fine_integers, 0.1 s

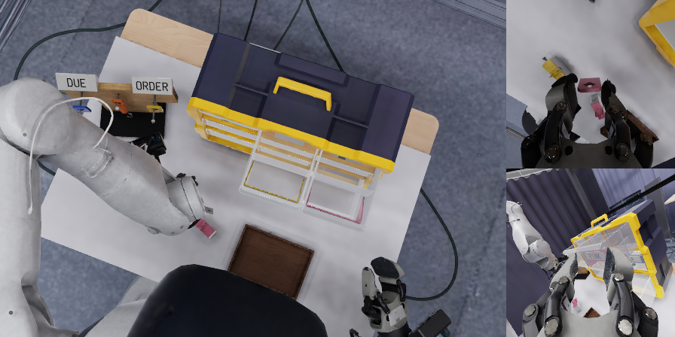R 272 -213 298, 72 59 36, 69 -55 -47, 37. L 295 207 113, 22 21 -95, 68 -73 0, 31. Camera 204 -8 1376, 14 5 -99, 36 -93 0
27244,-21347,29843,-13859,-1063,-16532,3683,29502,20700,11318,-27816,-10997,-4366,3145

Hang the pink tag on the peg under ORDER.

27246,-21344,29850,-13856,-1073,-16519,3698,31457,22881,13211,-28658,-8938,-4541,0
